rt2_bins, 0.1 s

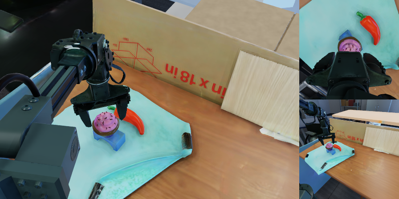R 267 124 94, -2 0 -100, 76 -65 -1, 50. Camera 3 -141 569, 54 35 -76, 54 -84 0

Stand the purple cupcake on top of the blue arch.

0 126 128 135 127 130 127 0
